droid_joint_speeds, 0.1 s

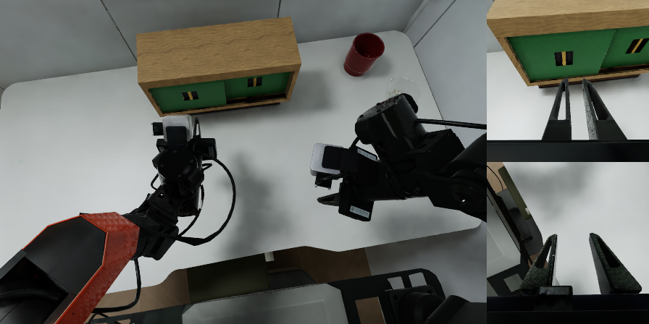R joints 30 95 -70 42 14 -37, 255 -130 203, 12 41 -90, 93 -36 -3, 35. L joints -38 118 -42 -63 31 -7, 425 102 169, 96 -11 -28, -11 -99 0, 15. Camera 178 25 685, 28 -3 -96, -12 -99 0

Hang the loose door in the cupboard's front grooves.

done
